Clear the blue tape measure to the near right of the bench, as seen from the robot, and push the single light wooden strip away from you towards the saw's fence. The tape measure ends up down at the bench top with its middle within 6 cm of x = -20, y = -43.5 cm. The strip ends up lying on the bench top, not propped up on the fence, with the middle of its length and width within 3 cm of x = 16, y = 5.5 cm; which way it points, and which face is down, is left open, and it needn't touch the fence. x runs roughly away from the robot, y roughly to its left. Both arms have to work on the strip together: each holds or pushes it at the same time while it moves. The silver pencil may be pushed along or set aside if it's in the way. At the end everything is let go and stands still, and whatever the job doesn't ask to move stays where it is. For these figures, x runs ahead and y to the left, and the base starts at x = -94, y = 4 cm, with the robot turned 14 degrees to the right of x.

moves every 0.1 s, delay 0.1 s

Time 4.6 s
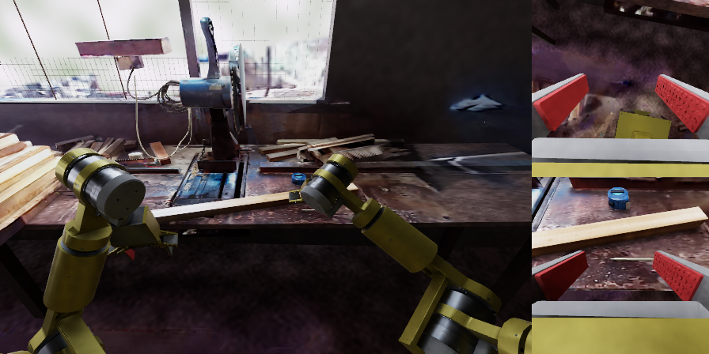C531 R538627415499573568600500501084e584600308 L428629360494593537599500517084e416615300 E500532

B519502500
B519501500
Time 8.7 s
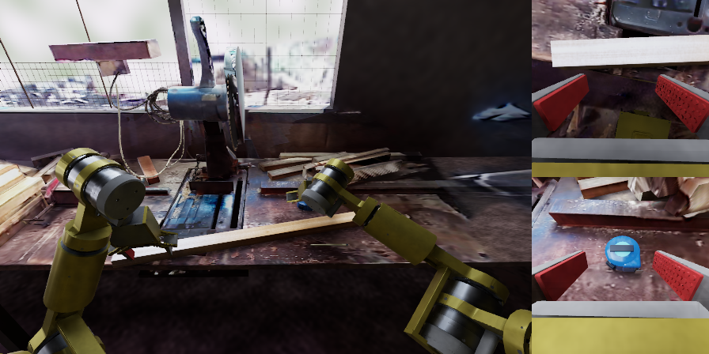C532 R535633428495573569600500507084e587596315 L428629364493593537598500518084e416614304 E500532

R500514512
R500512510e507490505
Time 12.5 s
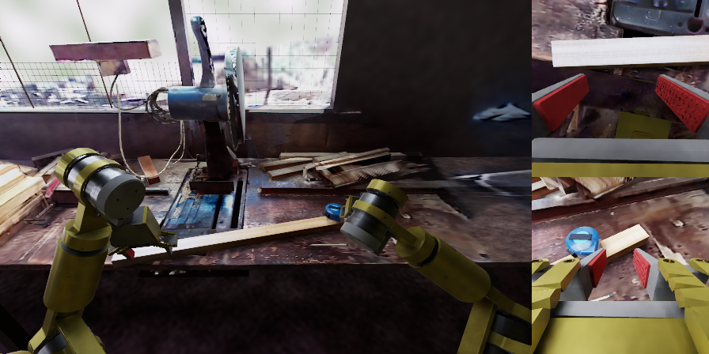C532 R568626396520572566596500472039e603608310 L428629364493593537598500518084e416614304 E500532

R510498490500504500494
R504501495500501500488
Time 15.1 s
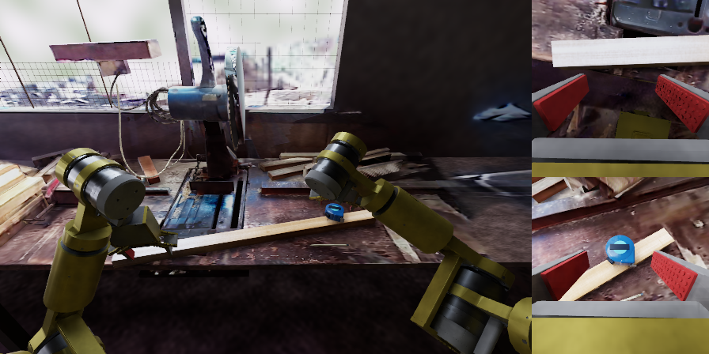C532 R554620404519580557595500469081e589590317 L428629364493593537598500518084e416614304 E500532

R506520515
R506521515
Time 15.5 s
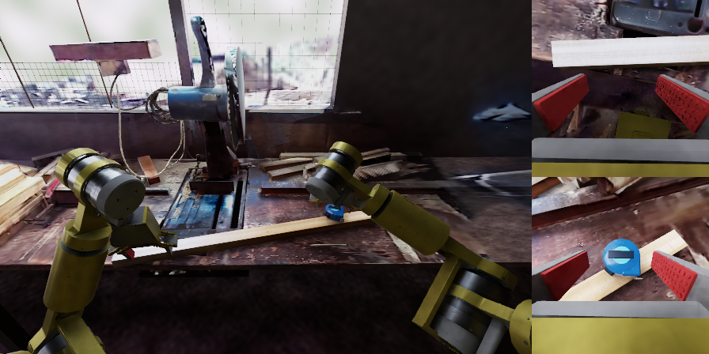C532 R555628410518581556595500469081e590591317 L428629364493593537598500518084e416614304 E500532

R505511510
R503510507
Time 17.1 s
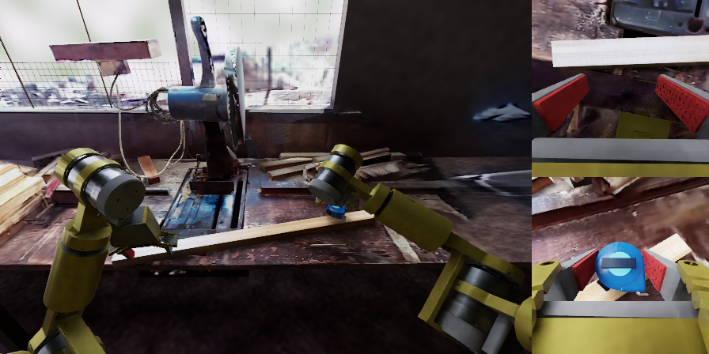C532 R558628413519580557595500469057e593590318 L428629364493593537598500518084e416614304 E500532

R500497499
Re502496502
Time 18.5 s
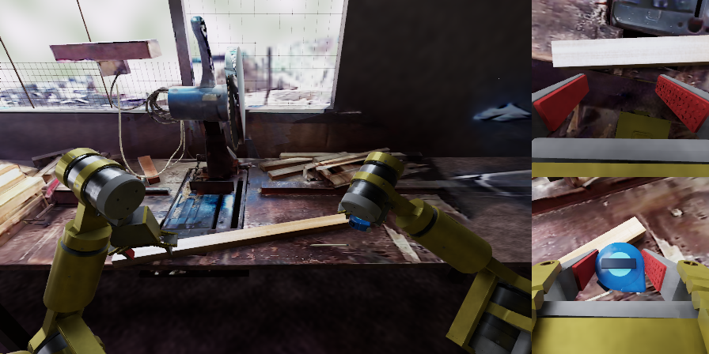C532 R572625393522580556593500464057e605599315 L428629364493593537598500518084e416614304 E500532

R515523482500503500490e504528485
R506527490
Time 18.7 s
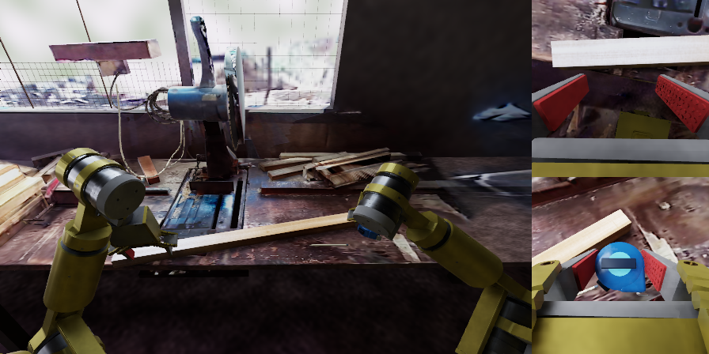C532 R576628388523580555592500462057e607605312 L428629364493593537598500518084e416614304 E500532

R502526497
R501520499
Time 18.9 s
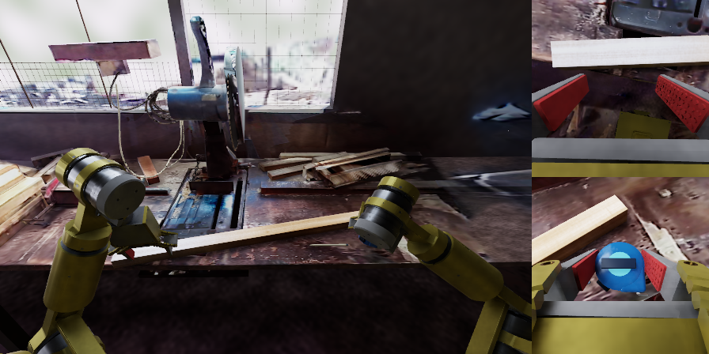C532 R577634387523580555592500461057e608609309 L428629364493593537598500518084e416614304 E500532

R501515499e496512493
R500508500e494508495
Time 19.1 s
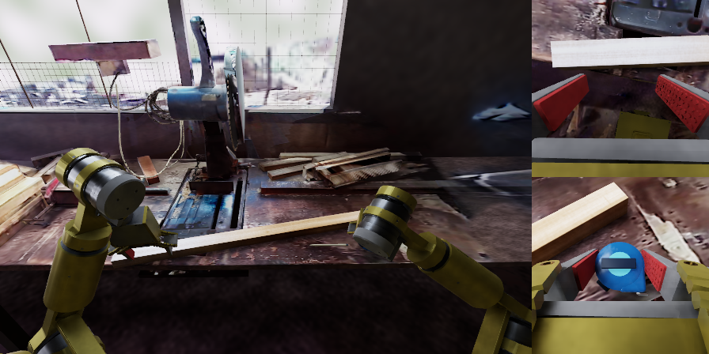C532 R578638387524580555592499461057e609611308 L428629364493593537598500518084e416614304 E500532

R499504499
hold
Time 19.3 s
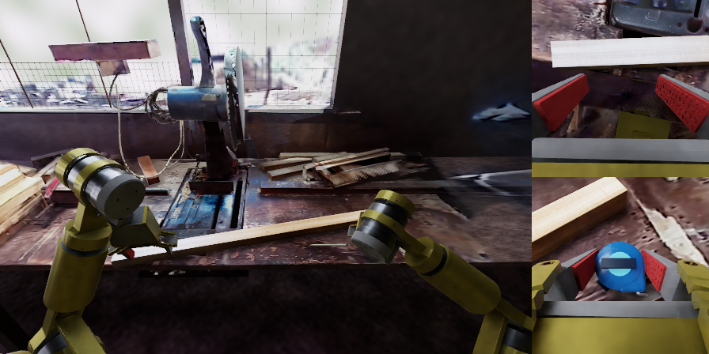C532 R578640386524580554592499461057e608613306 L428629364493593537598500518084e416614304 E500532

hold
R500500500500501500526 L500501500
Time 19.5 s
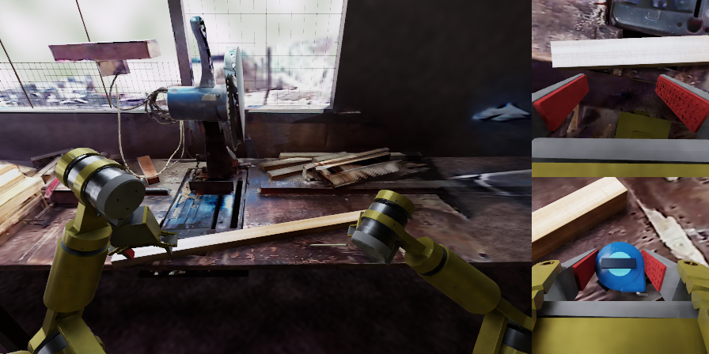C532 R578640386524580554592499461057e608613306 L428629364493593537598500518084e416614304 E500532

R500500500500501500526 L499501501
R499495500499500500522 L499501501
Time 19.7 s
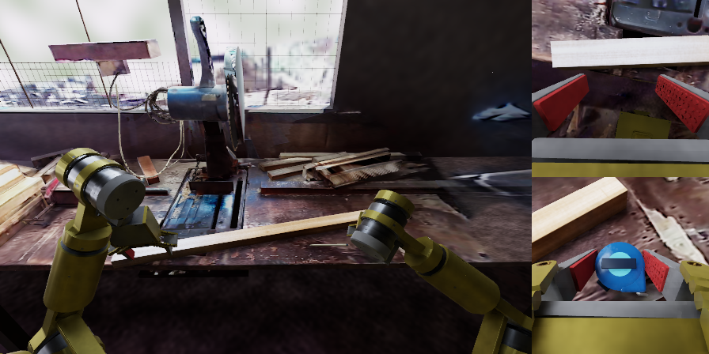C532 R578640386524580554592499461068e608613306 L428629364493593537598500518084e416614304 E500532

R500490500499500500507 L499501500e486500503
R500484501499497500500 L498501500e483500504
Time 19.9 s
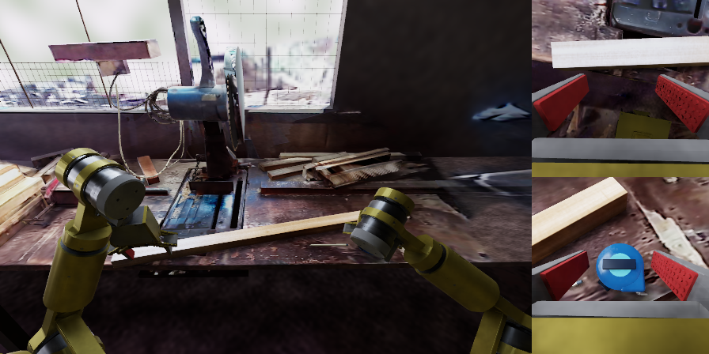C532 R578638386524581554592499460082e607612307 L428629364493593537598500518084e415614304 E500532

R499480500499493500500 L496501501
R505481507499487501500e513495502 L498502501
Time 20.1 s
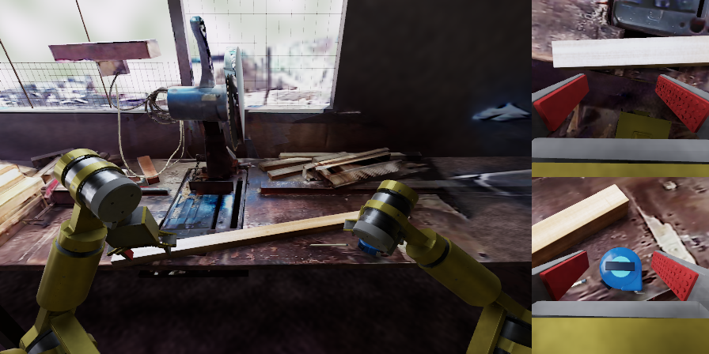C532 R577635386522581554593499464082e608610308 L427630364493593537598500518084e412614305 E500532

R511484514499483501500e523495500
R519492519499483500500 L499501500e488500502
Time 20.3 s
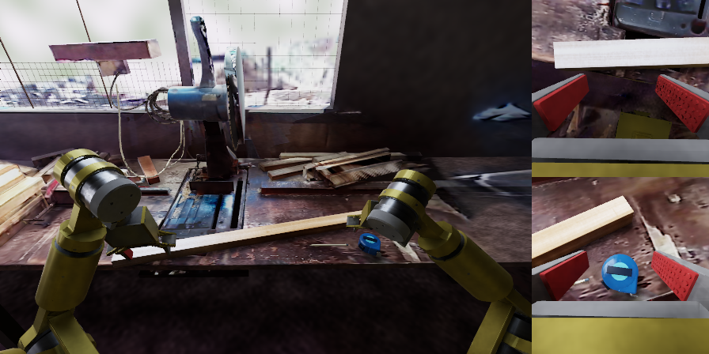C532 R578631388515582555597499476082e611609308 L427630364493593537598500519084e411614305 E500532

R524499523499483500500 L498502500501500499500e485500502
R525503523499484500500 L497501501
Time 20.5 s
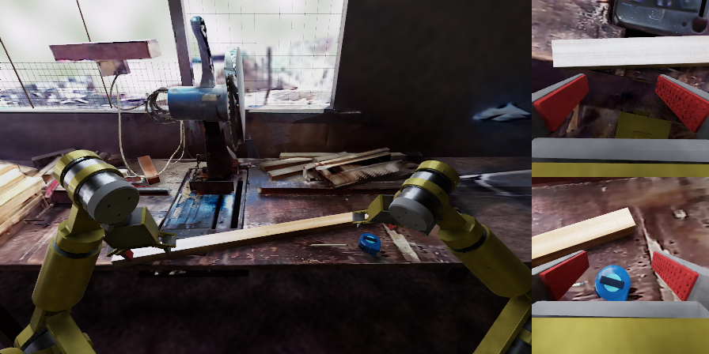C532 R582630393507582556599499490082e618608308 L427630364494593537598500518084e410614305 E500532

R523503522500484500500 L499502500
R520502519500483500500 L499502500
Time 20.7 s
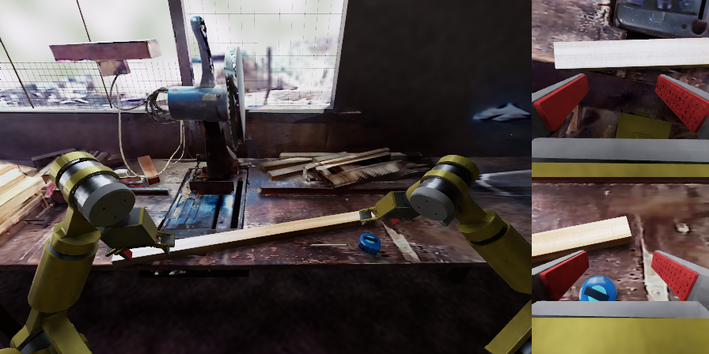C532 R586630398499583556600499503082e626607306 L426630364494592538598499518084e408614305 E500532

R518502516500483500500
R514502512500483501500 L499501499e488498503
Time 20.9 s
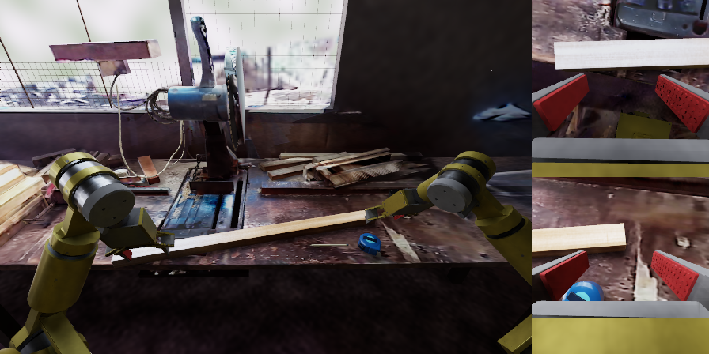C532 R589631401491582556598499517082e632605305 L426630364494592538598499518084e408615305 E500532

R511502509499483501500e533479494 L499502499e486497503
R507501505499491500500e523482498
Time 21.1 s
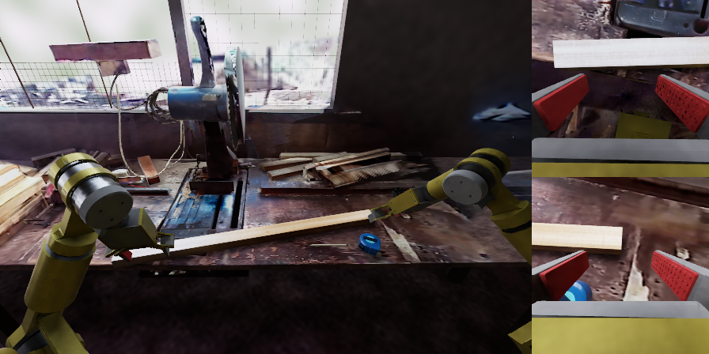C532 R591631404482582554595500531082e637603303 L426631364494593537598499518084e406614305 E500532

R507500501
hold
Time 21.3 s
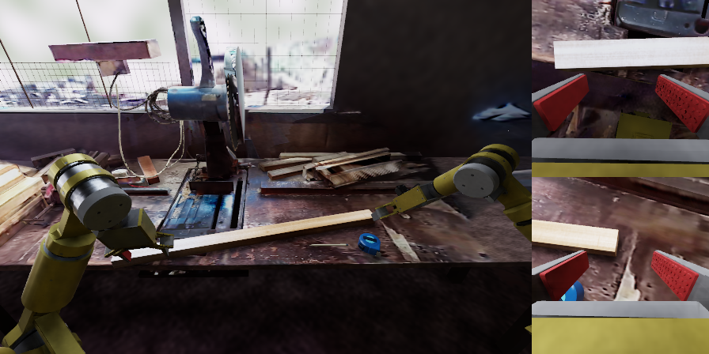C532 R593630405480582553594500535082e642599303 L425631364494592538598499518084e405614305 E500532

hold
hold
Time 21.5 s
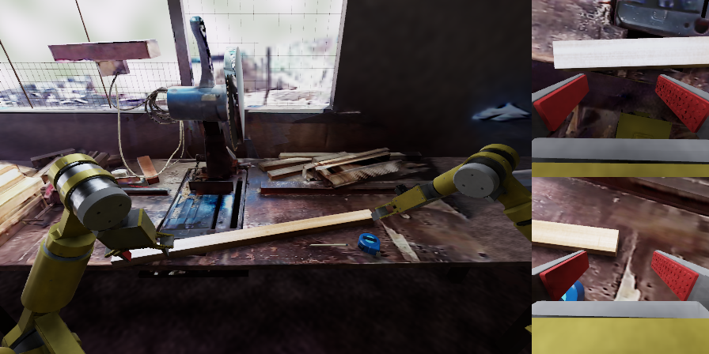C532 R593630405480582553594500535082e642599303 L425631364494593537598499518084e405614305 E500532

hold
hold
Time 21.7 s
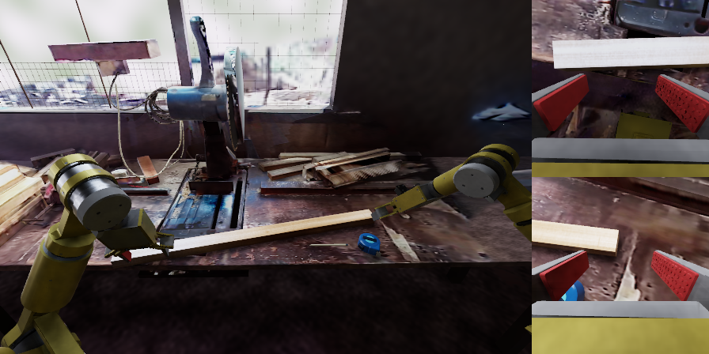C532 R593630405480582553594500535082e642599303 L425631364494593537598499518084e404614305 E500532

R500508500 L501508500
R499516500 L501515500
R499519500e514497493 L500519499
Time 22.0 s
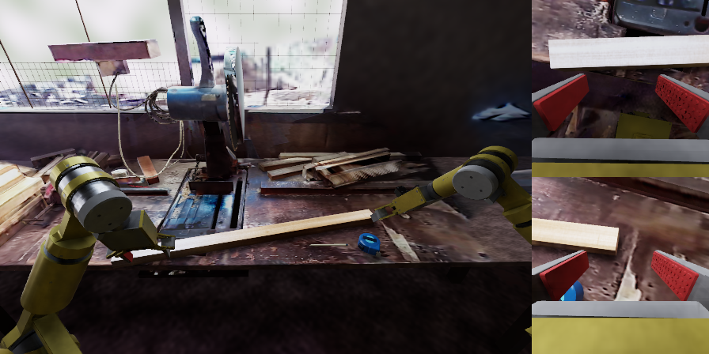C532 R593632405480582553594500535082e642600303 L426633364494592538598499518084e404616305 E500532

R499519500e518493493 L500519499
R502517501 L500517500499500500500
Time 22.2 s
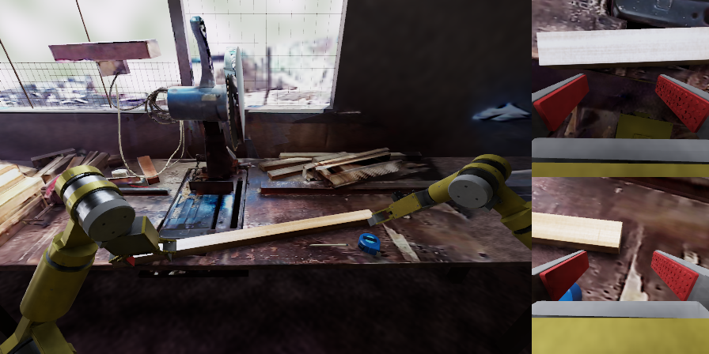C532 R592637405480582553594500535082e644600301 L426637364494593538598499518084e403618303 E500532

R500514503 L500515502
R498509507e507489501 L498509507e492500501
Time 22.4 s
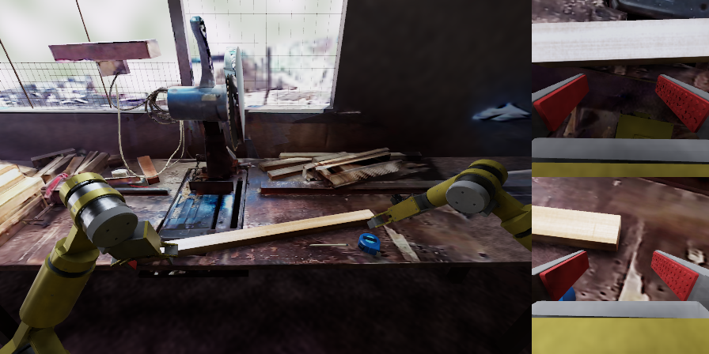C532 R592639406480582553594500535082e646599301 L426640364494593537598499518084e402620301 E500532

R497504510e508482504 L497504510e492495504
R498500509501501500500 L496500514501500501500
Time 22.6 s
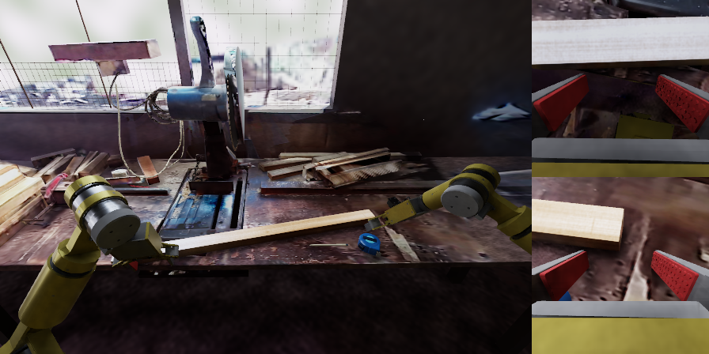C532 R591642407480583553594500535082e647597301 L426641366494593537598499518084e400620301 E500532

R493500507 L496500516503500501500
R490500508502500501500e500491505 L494500521505500501500
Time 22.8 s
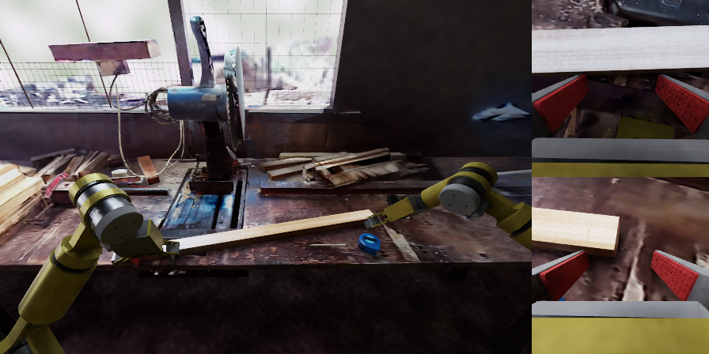C532 R591642409480582553594500534082e647595302 L425641369494592538598499518084e399619302 E500532

R486500510e501489505 L493500525506500501500
R486500513502500500500 L492500531507500502500
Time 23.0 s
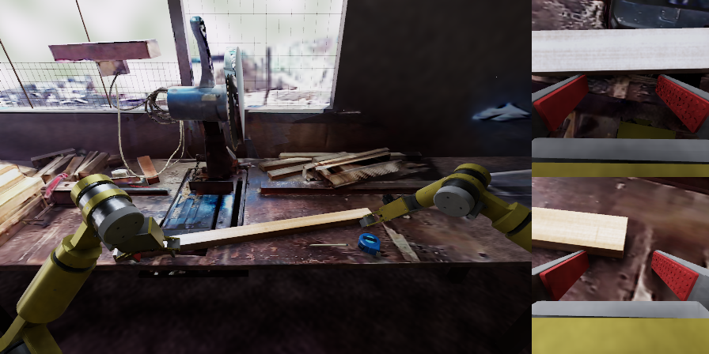C532 R588642411480581555594501534082e646594303 L424641374494590542598499518084e397619302 E500532

R481500516503500501500 L492500536508501502500
R477500518504499502500 L491499541508503502500
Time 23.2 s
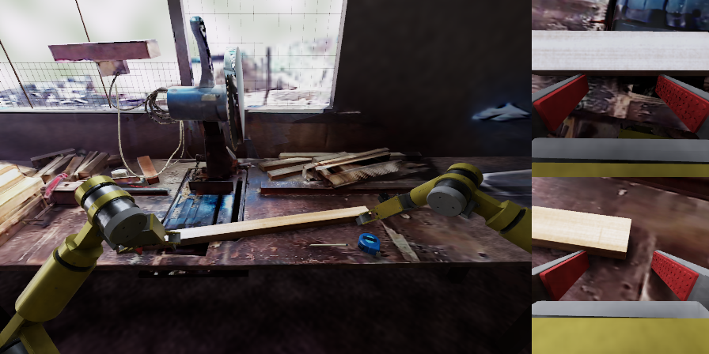C532 R585642414479580556594500534082e645593305 L423641381493588547598499517084e395618302 E500532

R476499519504500501500e487495510 L490499543508504502500
R474500518503500501500e485493512 L481500539507503501500
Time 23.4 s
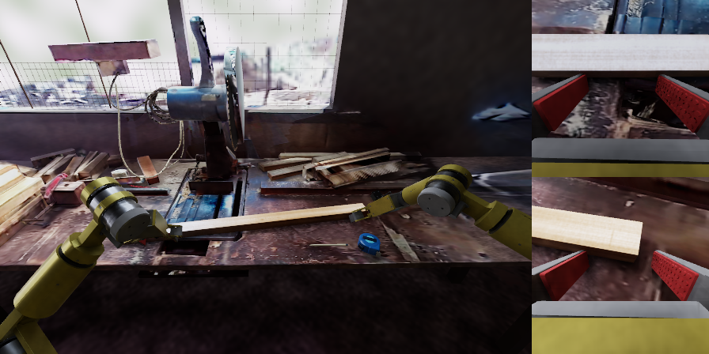C532 R580642418478578558594501534082e641593307 L422641391493585553599499514084e391618302 E500532

R473499518503499501500 L472501534506502501500e484500496
R468500516503500501500 L465500529505502501500e481500495
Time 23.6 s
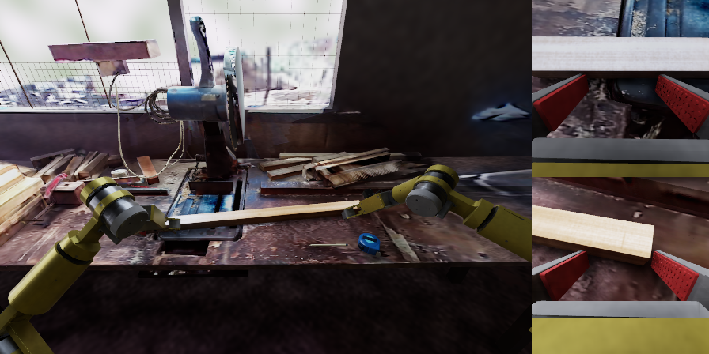C532 R575642422478577560594500534082e638592309 L417641399494581558599499512084e388617302 E500532

R465500514 L463501526504502501500
R463500513502499501500 L461500526504502501500
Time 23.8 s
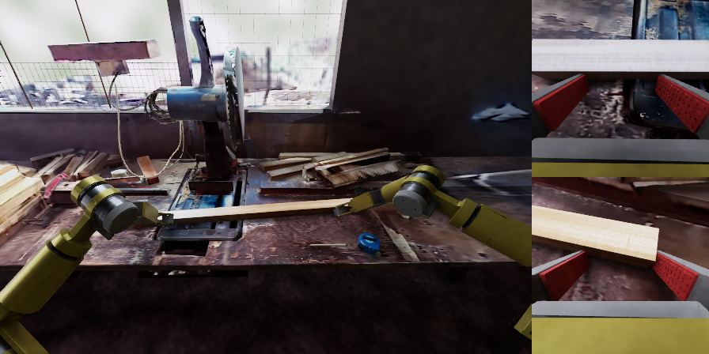C532 R568642425478575562594500534082e633592311 L410640405494579561600499510084e384617301 E500532

R463499514503499501500 L461500526504502500500
R463500514502500501500 L460500526504501500500
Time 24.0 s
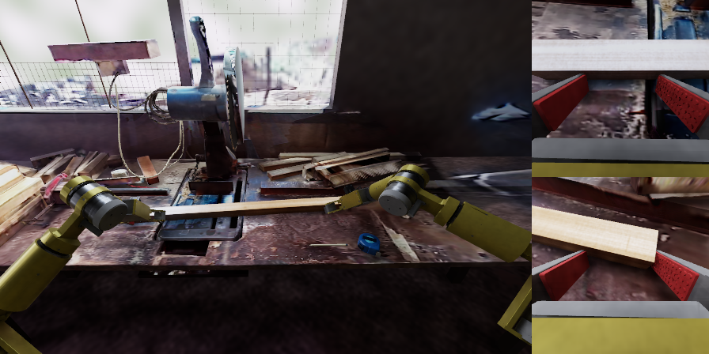C532 R561642428477574563594500534082e626592314 L402641411495577563600500508084e379616300 E500532

R462499514502500501500 L460500526504501500500
R463499513502501501500e462504506 L462500525504502500500
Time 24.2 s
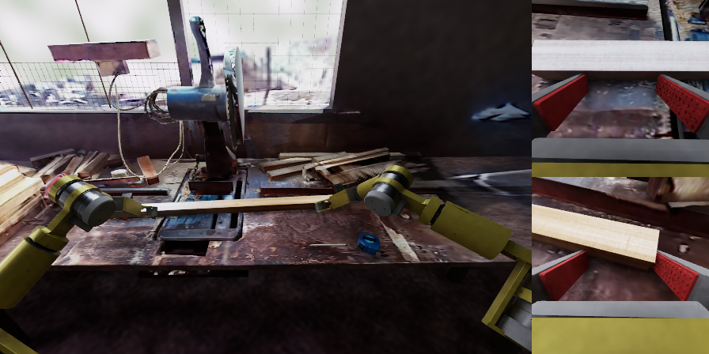C532 R553642432476573564594500534082e620592316 L394640417496575566600499507084e374615299 E500532

R463499512502501501500e460504504 L462500525504502501500
R464499511502501501500 L465500523503502501500
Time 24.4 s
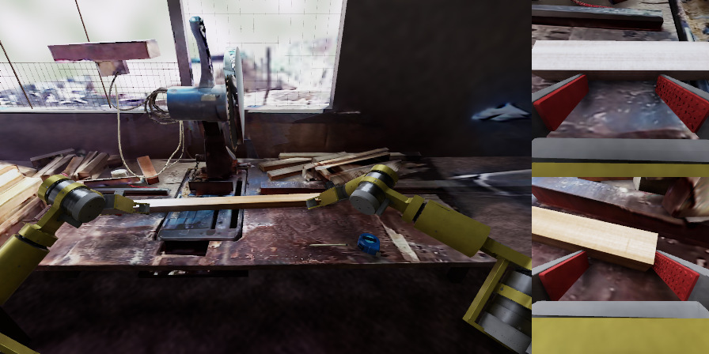C532 R546641435477571566594500533082e612592317 L387640422497573568600499505084e370613299 E500532

R468500510502502501500 L468500522503501500500
R472499509 L472500519503501500500
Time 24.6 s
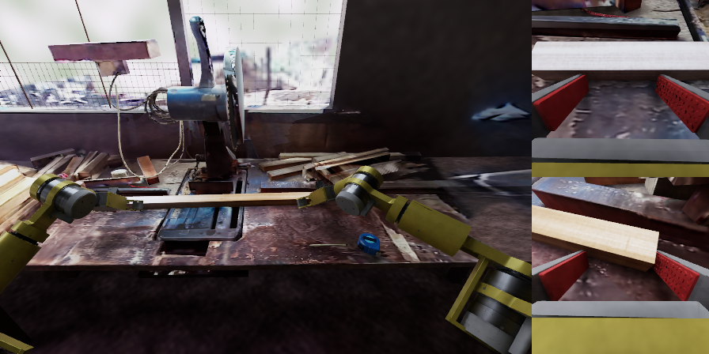C532 R539642437477571567595500532082e605592318 L380641427498571570600500503084e367611299 E500532

R475500507501501501500 L475500516502501500500
R479499506502501501500e476497500 L479500514502501500500
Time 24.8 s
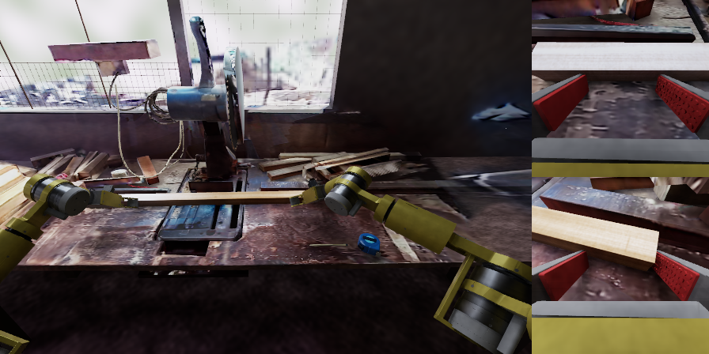C532 R534641439478570568595500531082e599591318 L375641431499570572600500502084e366609299 E500532

R482500505 L483499512
R486500504500501500500 L487500508501500500500
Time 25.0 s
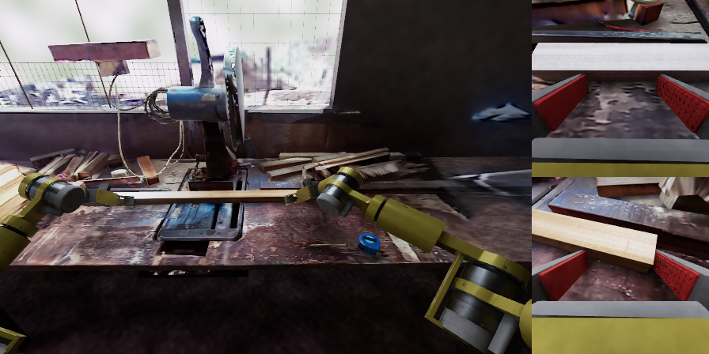C532 R530641440478569569595500530082e595590318 L371641434499569572600500501084e364608300 E500532

R490500503 L490499507
R494500501 L495500503
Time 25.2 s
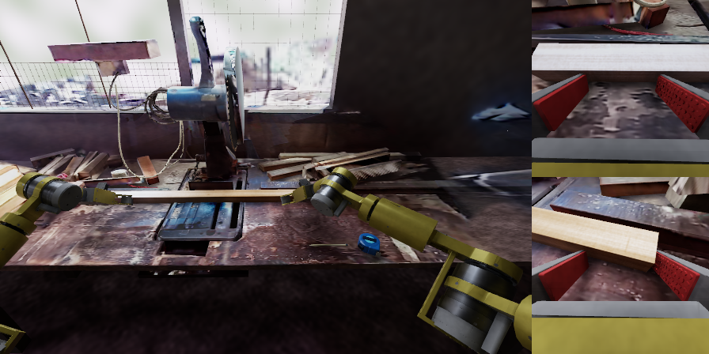C532 R527642441478569569596500530082e591588318 L368641436499568573600500501084e364606300 E500532

R498499500
hold
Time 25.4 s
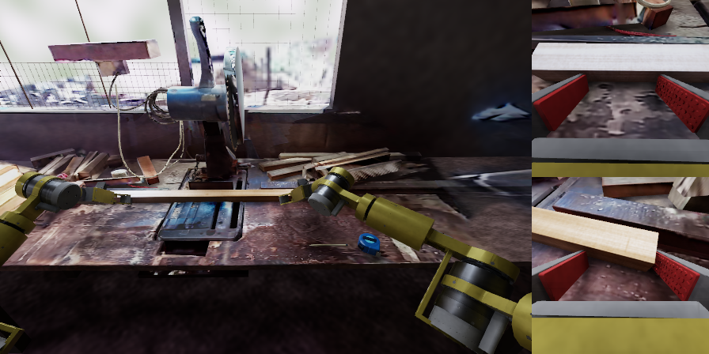C532 R527641441478569569596500530082e590588318 L367640436499568573600500501084e364606300 E500532

hold
R503496492 L500496491
R507492483 L500492482
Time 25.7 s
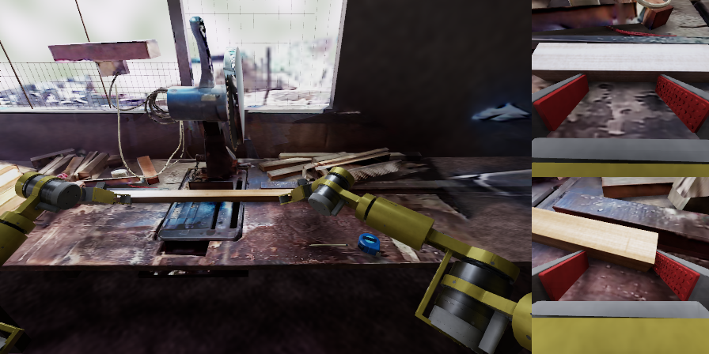C532 R526640441478569569596500530082e591588318 L367640436499568573600500501084e363606300 E500532

R508482475 L500482474
R507473469 L500472469
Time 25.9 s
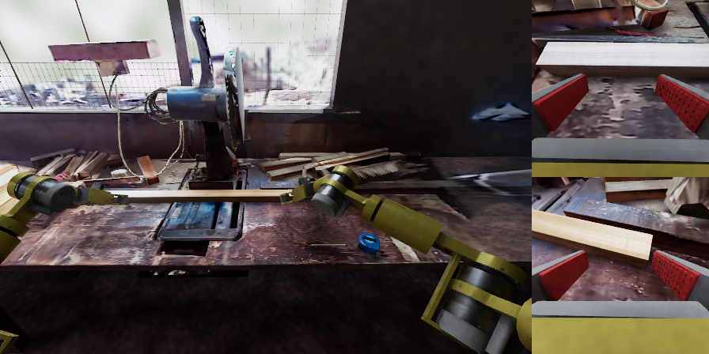C532 R527637436478569569595500530082e595591318 L367637431499568573600500501084e361608298 E500532

R504467469 L499467469
R503466470e509510496 L499466470
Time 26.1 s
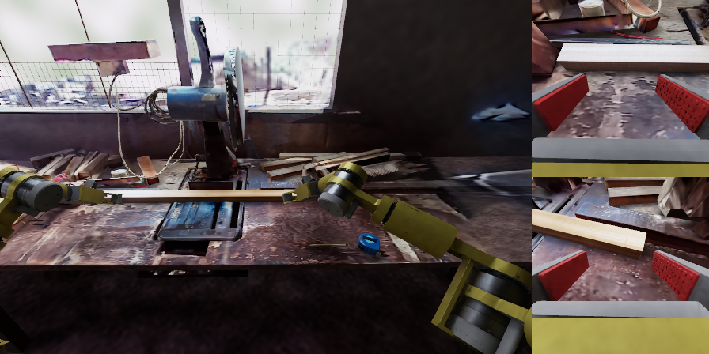C532 R529631430478568570596500530082e599593317 L367631425499568573600500501084e359608295 E500532

R502473476e503510496 L500473476
R500481482 L500480483
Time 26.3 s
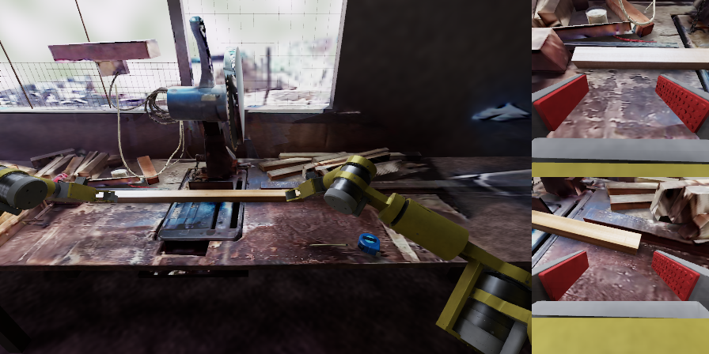C532 R530624424479569570596500530082e601594317 L367624419499568573600500501084e356608294 E500532

R500491491 L499490491
R500497498 L499497498
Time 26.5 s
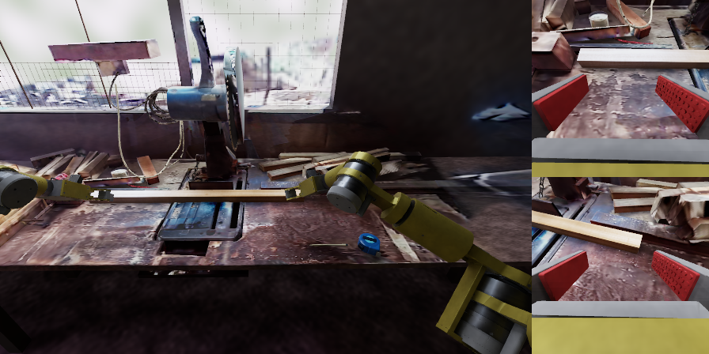C532 R529621420478568570595500530082e601595317 L367621416499568573600500501084e355608293 E500532

hold
hold
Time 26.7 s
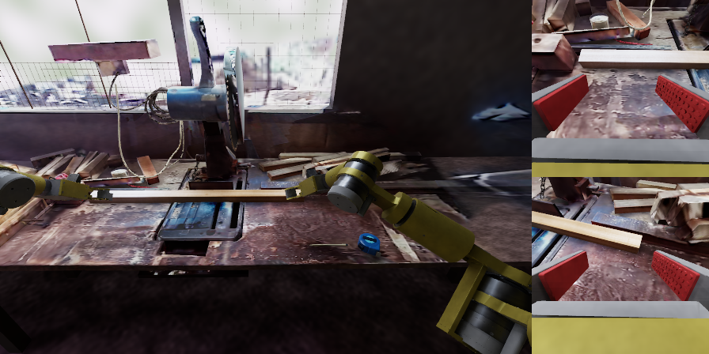C532 R529620420478568570595500530082e601595317 L367620415499568573600500501084e355607293 E500532

hold
hold
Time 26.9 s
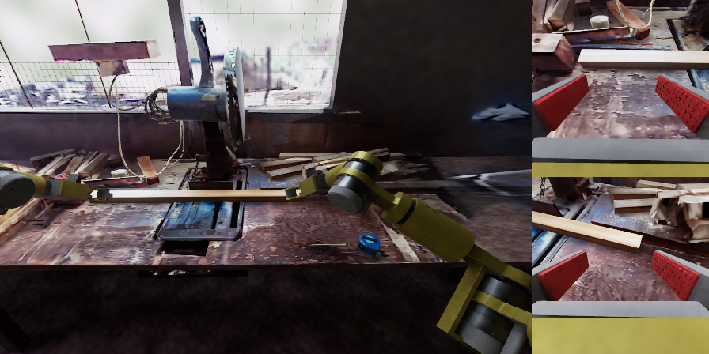C532 R529620420478568570595500530082e601595317 L367620415499568573600500501084e355607293 E500532

hold
hold
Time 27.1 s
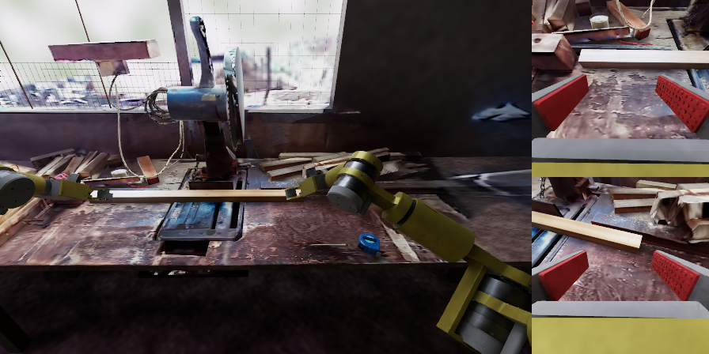C532 R529620420478568570595500530082e601595317 L367620415499568573600500501084e355607293 E500532

hold
hold
